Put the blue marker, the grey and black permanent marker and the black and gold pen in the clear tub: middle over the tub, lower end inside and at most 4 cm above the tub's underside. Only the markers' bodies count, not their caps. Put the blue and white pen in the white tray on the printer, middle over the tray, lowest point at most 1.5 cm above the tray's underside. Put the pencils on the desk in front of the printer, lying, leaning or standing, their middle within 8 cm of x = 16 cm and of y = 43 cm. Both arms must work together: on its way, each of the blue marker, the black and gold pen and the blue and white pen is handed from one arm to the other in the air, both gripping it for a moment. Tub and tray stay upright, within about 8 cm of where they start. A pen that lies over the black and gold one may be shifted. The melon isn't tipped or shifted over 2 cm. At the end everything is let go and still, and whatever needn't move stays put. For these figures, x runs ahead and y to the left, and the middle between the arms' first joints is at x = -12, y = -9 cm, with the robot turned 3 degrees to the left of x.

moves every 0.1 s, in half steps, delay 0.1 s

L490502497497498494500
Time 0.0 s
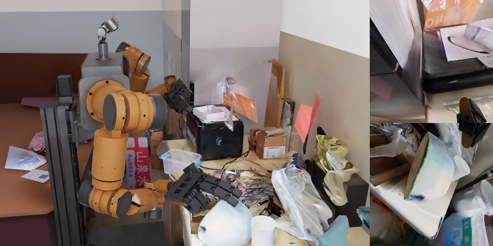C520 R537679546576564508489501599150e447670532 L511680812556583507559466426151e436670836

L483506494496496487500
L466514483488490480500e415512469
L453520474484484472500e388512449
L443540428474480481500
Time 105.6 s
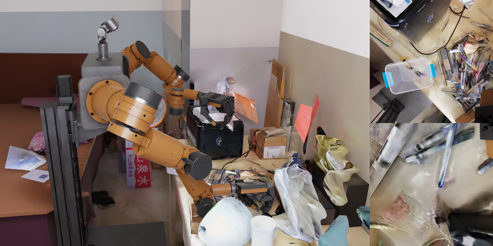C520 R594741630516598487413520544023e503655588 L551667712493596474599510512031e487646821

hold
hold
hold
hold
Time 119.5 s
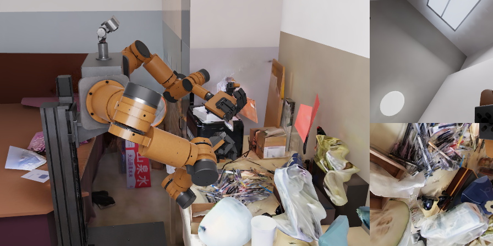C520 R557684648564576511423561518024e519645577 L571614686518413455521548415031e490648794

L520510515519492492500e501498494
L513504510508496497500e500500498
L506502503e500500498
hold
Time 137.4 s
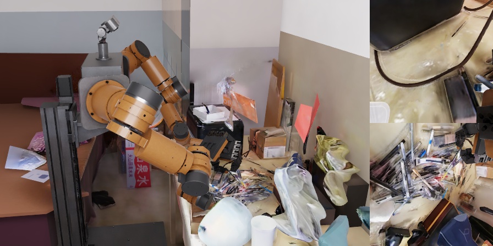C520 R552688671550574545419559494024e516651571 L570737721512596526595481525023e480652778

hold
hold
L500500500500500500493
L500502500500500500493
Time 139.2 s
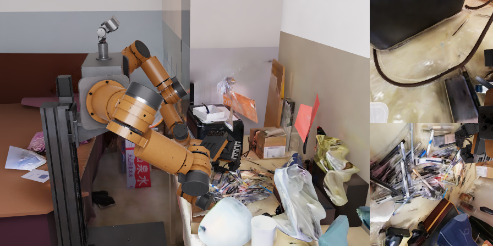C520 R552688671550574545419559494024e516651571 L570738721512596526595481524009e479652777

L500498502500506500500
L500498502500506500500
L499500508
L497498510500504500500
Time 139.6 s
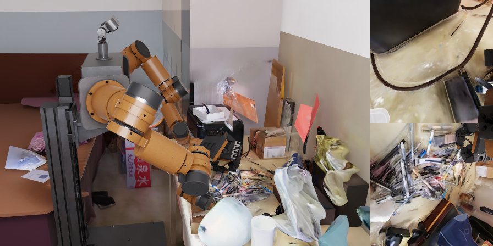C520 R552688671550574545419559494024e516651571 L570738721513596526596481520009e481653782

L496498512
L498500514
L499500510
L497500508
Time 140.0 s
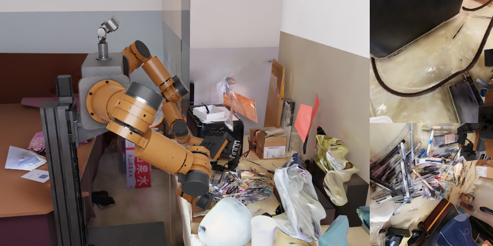C520 R552688671550574545419559494024e516651571 L569737723514596525596481519009e482653786

L497500506
L499500504
hold
hold
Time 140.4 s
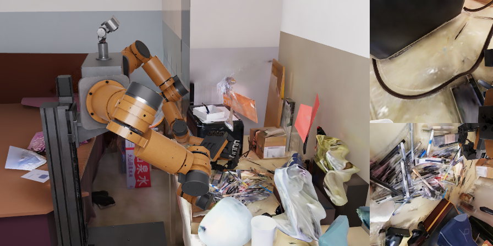C520 R552688671550574545419559494024e516651571 L569737724514596525596481519009e482653788

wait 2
L500502502500498500500
L500502502500496500500
L500502502500494500500
L500502502
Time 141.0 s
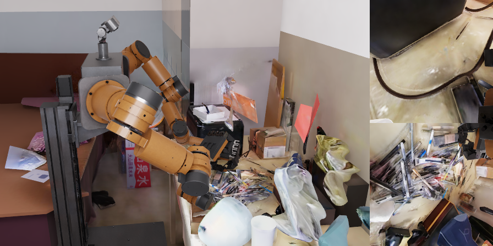C520 R552688671550574545419559494024e516651571 L569738725513596526596481520009e482653787

L497500504500496500500
L497500508
L497500506500496500500
L497500508
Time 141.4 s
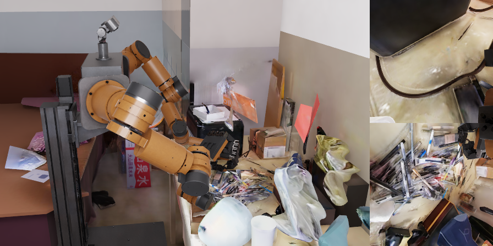C520 R552688671550574545419559494024e516651571 L568738726512596526595481524009e481654787

L497498504
L500496502
L500492500
L500488500
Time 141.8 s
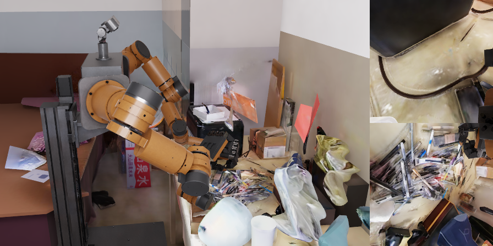C520 R552688671550574545419559494024e516651571 L568737727512596526595481525009e482654788

L500488502494498503500
L498492502489496509500
L497496504485496510500
L497498504482496512500
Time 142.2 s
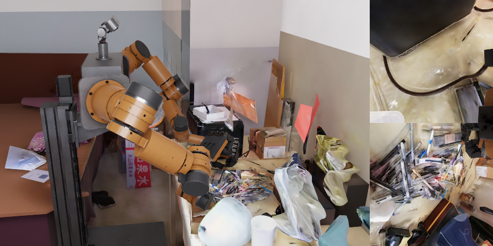C520 R552688671550574545419559494024e516651571 L567735727508597523595486527009e483653791

L497502506487498510500
L499500504489498507500
L500500502496498503500
hold
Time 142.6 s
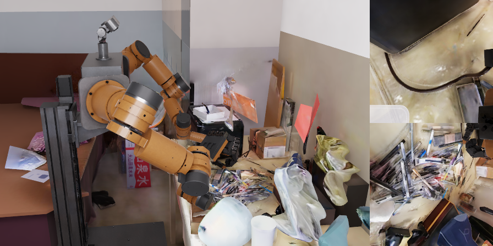C520 R552688671550574545419559494024e516651571 L567735728500599511595496530009e485652797

hold
hold
L499500504500500502514
L499500508499498504514
L499504506
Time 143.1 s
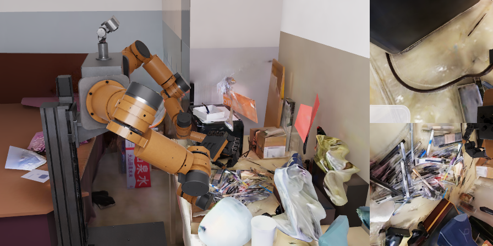C520 R552688671550574545419559494024e516651571 L566735728499599511595498530021e485652797

L499510504498500502500
L497514504
L500514502
L500510500
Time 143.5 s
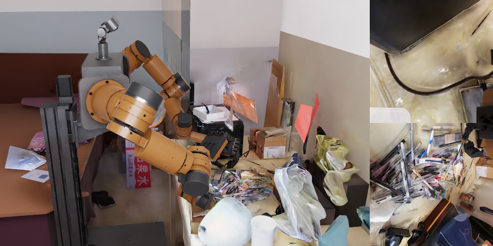C520 R552688671550574545419559494024e516651571 L566738729498600510595499531023e485652797

L500508500
L504504501
L508502503
L511502506
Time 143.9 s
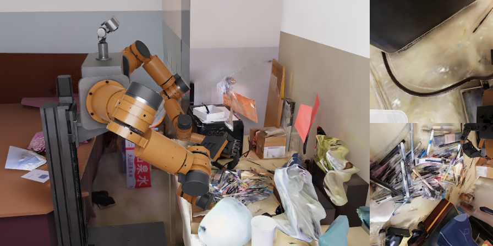C520 R552688671550574545419559494024e516651571 L567739729498600510595499531022e484652796

L513500508
L515500508
L515500506
L514500504
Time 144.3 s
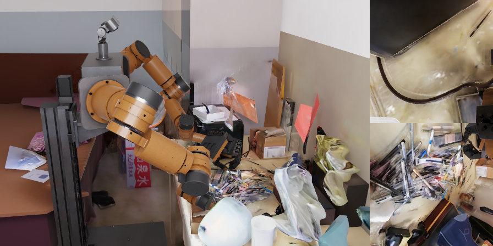C520 R552688671550574545419559494024e516651571 L570739731498599510595499531023e485652795

L514500504
L506500501
L500500498
hold
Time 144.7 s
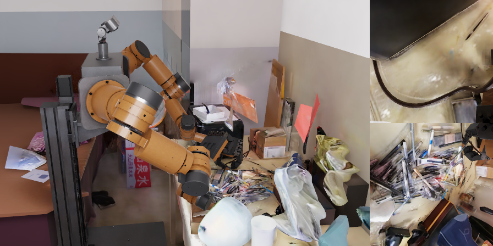C520 R552688671550574545419559494024e516651571 L572739731498599510595499531023e485651794

hold
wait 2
L500498498504506499500
L502498498509512495500
L504498499509514493500
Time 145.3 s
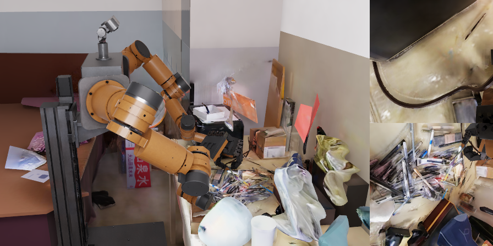C520 R552688671550574545419559494024e516651571 L572739731499599512596497528023e485651795

L503498496511516493500
L503498494511514493500
L503498494507510495500
L501500494504508497500
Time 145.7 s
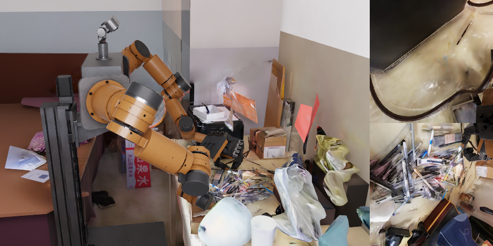C520 R552688671550574545419559494024e516651571 L572739730506598519598491517023e486651795

L503500496504506497500
L500500498
hold
hold
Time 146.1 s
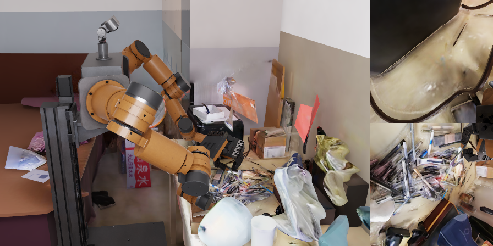C520 R552688671550574545419559494024e516651571 L573739729508597521598489513023e486651795

hold
L502502500500500500493
L502502500500500500493
L500500500500500500494
L500500500500500500495
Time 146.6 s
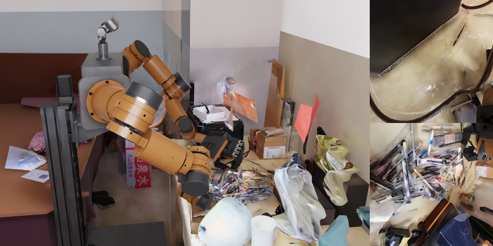C520 R552688671550574545419559494024e516651571 L573739729509597521599489513010e486651794

hold
hold
hold
hold
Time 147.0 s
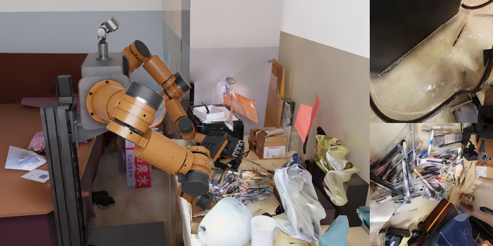C520 R552688671550574545419559494024e516651571 L573739729509597521598489513008e486651794

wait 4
L500498500
L500496500
L500492500
L500488500
L500484498
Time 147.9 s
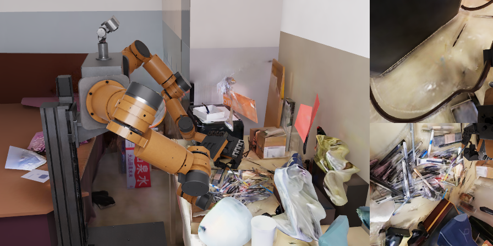C520 R552688671550574545419559494024e516651571 L573738729508597521599489513008e486650795

L501478496500498500500
L499476492498496500500
L498476488
L497480490
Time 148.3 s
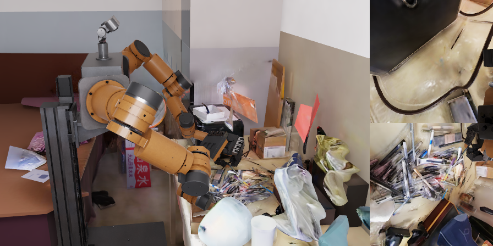C520 R552688671550574545419559494024e516651571 L572733728508597521598489515008e488649798

L499486494500498500500
L498494498
hold
hold
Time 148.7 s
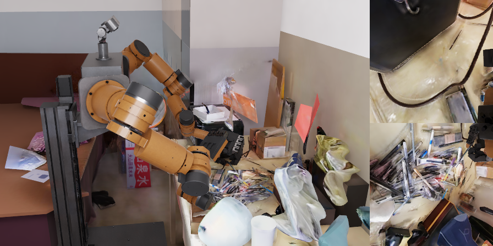C520 R552688671550574545419559494024e516650571 L572731726508597521598489515008e489647798

hold
R500500502495500507507 L499496492
R501502504492500515507 L498492484
R505498509491502523500 L496484469
R505498511488502529500 L493480461498502498500
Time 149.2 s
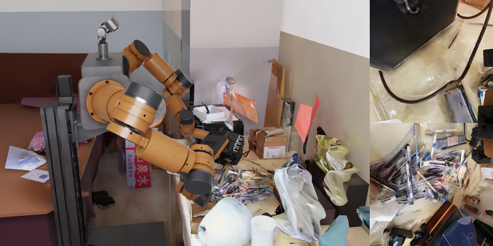C520 R552688671544580541414551491032e519647569 L571729724508597521598488515008e489647797

R505496511486500532500 L487466458497504494500
R505498511483500536500e529472465 L483452461499504492500
R504496513485502536500e521478466 L474438466500508486500
R504496513485502536500 L469426472501510480500
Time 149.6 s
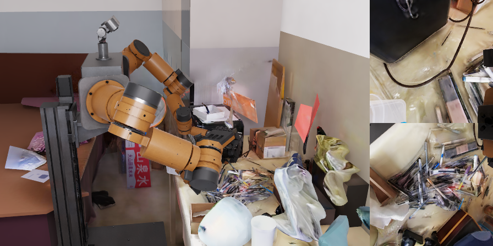C520 R553689674521593530404525487031e526640564 L568720715515597520598483513008e490646796

R504494515485502536500 L467436477501510476500
R506494513485502536500e510484487 L462444481499508474500
R502496514485500536500e506490489 L461456487499508474500
R504496513485502536500 L463464489502508472500
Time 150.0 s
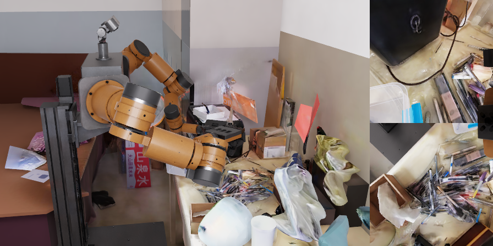C520 R553689677493598517401495487031e530635561 L561706711535592519593464506008e489647799

R504494515485502534500 L465472491501506474500
R502494514488500531500e504486517 L467476492501506476500
R502496512491500523500e496504512 L472480494501504480500
R501498510494502517500 L476484495500504484500
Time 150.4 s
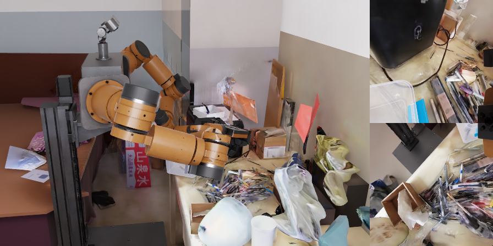C520 R554689679469595505405470490031e532630563 L554699709553583518584446502008e485652799

R499498504497500508500 L484488496502504488500
R500496502 L488492496501502492500
Re488526498 L494496499
Re488526498
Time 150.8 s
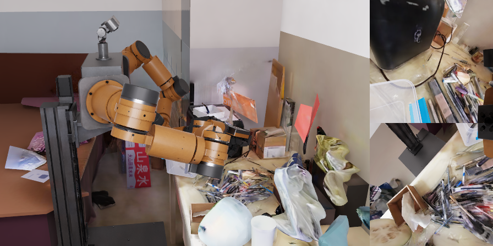C520 R554689680464593503407464491031e532630564 L551697708560578517579439500008e483653798

hold
hold
hold
R496510501500504500500
R490522503498506500500
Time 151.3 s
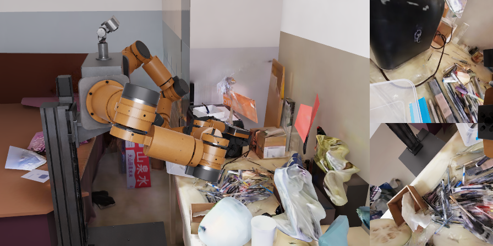C520 R554689680464593504407464491031e530632564 L551697708560578517579439500008e483653798

R485526504
R485526504498504502500e470542510
R490524503e469546508
R485520504
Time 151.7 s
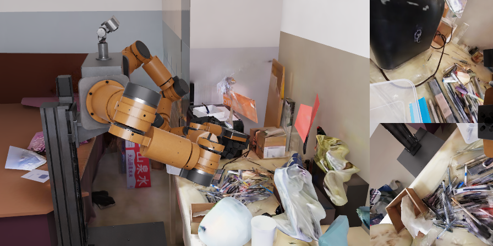C520 R552694681464593504407464495031e526638567 L551697708560578517579439500008e483653798

R492514501
R496510501
R496508501e484522502
R496506499e482524500
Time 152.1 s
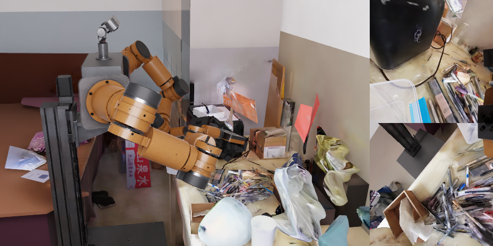C520 R550697681463593504407463495031e524641567 L551697708560578517579439500008e483653798

R496502499
hold
hold
hold
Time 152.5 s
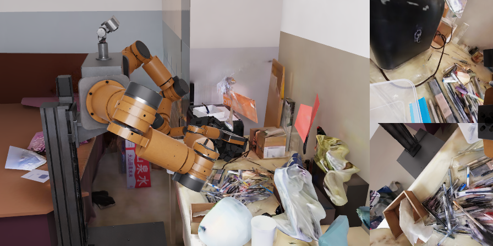C520 R550697681463593504407463495031e522644567 L551697708560578517579439500008e483653798

R504502503500500500493
R506504503498500500493
R504502501498500500487
R502500500500500500493
Re490512499
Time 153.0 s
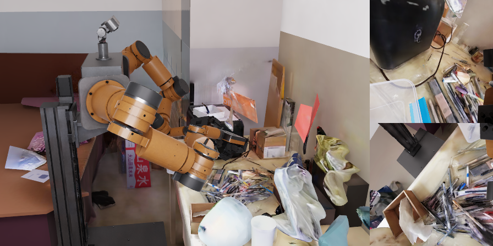C520 R551698681463593503407463496014e522644568 L551697708560578517579439500008e483653798

R500500500500500500494e490512499
R498502502500500500492
hold
hold
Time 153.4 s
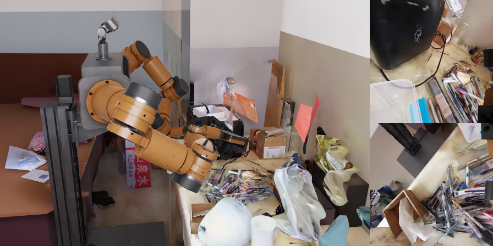C520 R551698681464593503407464495007e521645568 L551697708560578517579439500008e483653798

hold
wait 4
L500500500500500500524
L500500500500500500524
L500500500500500500506
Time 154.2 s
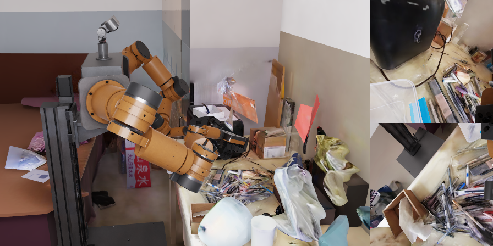C520 R551698681464593503407464495007e521645568 L551697708560578517579439500028e483653798

hold
hold
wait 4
L495498505
L492494513
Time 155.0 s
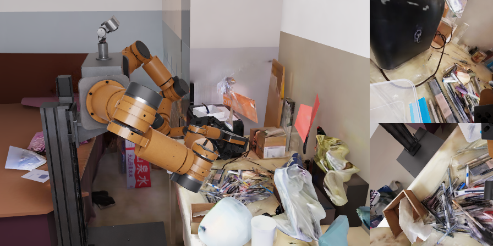C520 R551698681464593503407464495007e521645568 L550696708560578517579439500031e483653799

L487490523
L482486530
L480486532
L478486531
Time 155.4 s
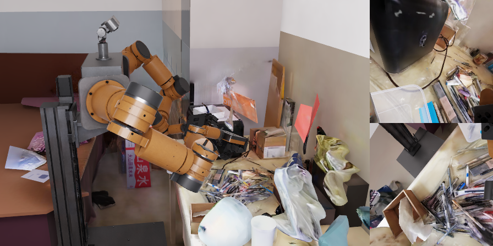C520 R551698681464593503407464495007e521645568 L547694714560578517579439500031e484652804

L487492519
L497498504
hold
hold
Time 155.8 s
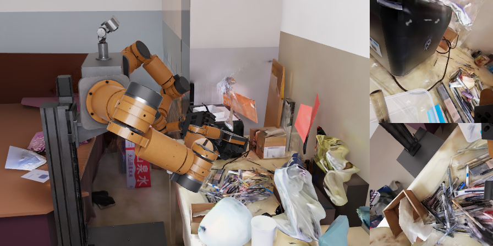C520 R551698681464593503407464495007e521645568 L545692717560578517579439500031e484651808

hold
L495494509500500498500
L488486517499502496500
R498500502500498500500 L481474526499502494500
R498500502498496498500 L473466535499502494500
R496500503497492496500 L464460548497504492500
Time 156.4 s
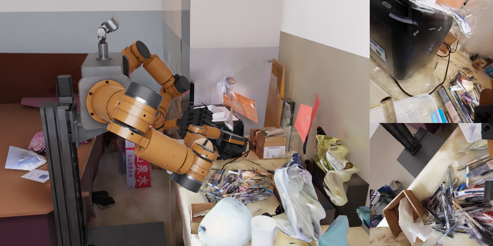C520 R550698682464593502407464494007e521645568 L541688721563576516577436499031e485650813

R493500507495490493500e491508505 L458452559498506488500
R493500507493488491500e491508509 L453458568498506488500
R487500510493486493500 L450464576497506490500
R488500513491482491500 L450474576497506490500e495476552
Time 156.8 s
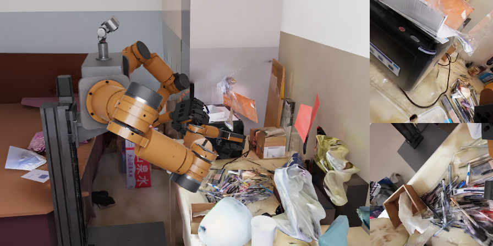C520 R549698683469595496406468489007e520646569 L533679733570571511571430498031e484647824

R486498514492480487500 L450480574497504490500e494480544
R484498516490478485500 L458484561497504492500
R481500520486474482500 L465490552499504492500
R481498522486474480500e493498521 L475494537499502494500
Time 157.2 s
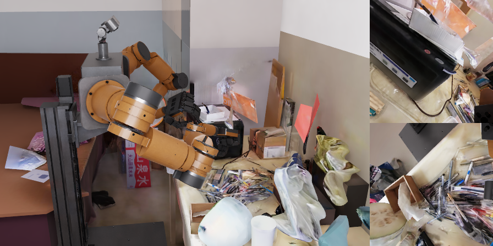C520 R545698686482597483406478474007e521643572 L522673750576564506565424498031e482642836

R477498523488472480500e489504521 L482496526498502498500
R473500525488472480500 L490498513
R479498525489474478500 Le511496491
R478498527489474478500 Le514496488
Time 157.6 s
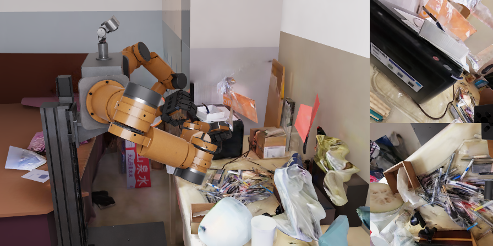C520 R540698691503596471411490455007e521641577 L518672755578563505563422498031e480641839

R476500527489472476500
R476502529489472476500e481508524
R478504529489474476500e477512525
R472506531491476479500
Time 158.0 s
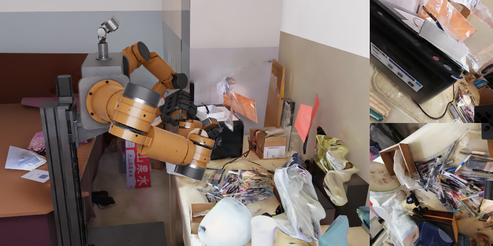C520 R536698698528590466422501437007e519640583 L518672754578563505563422498031e482641837

R476506529491476475500
R478506529491476473500 Le511496489
R480508530491474473500 Le514496488
R482508530491476473500e477508521
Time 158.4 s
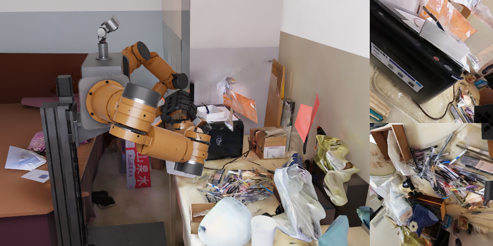C520 R530700704552579468437510423007e516639589 L518672755578563505563422498031e483640836

R484508526491478473500e473510521
R481510524491478475500
R483508520491478475500
R486506516491480477500
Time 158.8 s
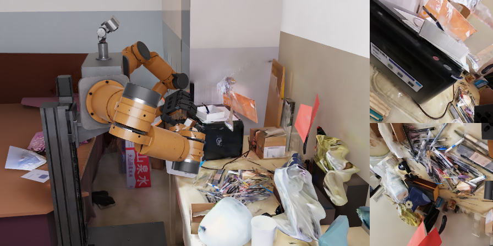C520 R527701709571566473452515413007e512640593 L518672754578563505563422498031e483640836

R490506515493484479500 Le511496489
R491506511494486481500e483510508 Le512496487
R491508507494488483500e485508506
R489510507496490487500
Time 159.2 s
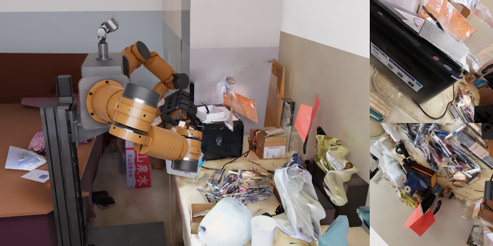C520 R524703713585549481469517406007e509640596 L518672754578563505563422498031e485640834

R493506505496490487500
R494508503495492489500
R493508505495494491500
R491510505495494491500 Le509496489
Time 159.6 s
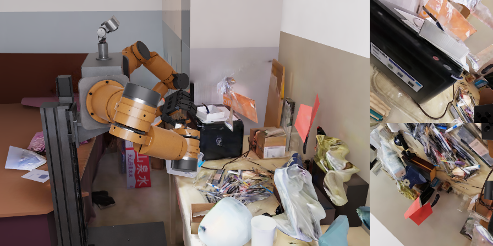C520 R523705714590541485477516404007e507640597 L518672754578563505563422498031e485640834

R492510503495492489500 Le512496487
R492512503495492491500
R492514503495494491500
R494510503497496494500
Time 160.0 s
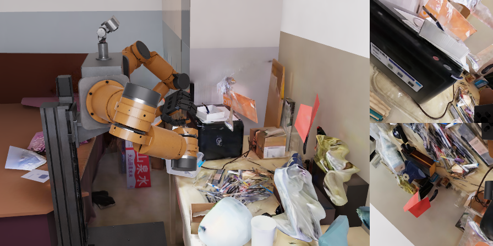C520 R521707715594534489484514402007e505640599 L518672754578563505563422498031e486639833

R494508501499496496500
R498504500
hold
hold
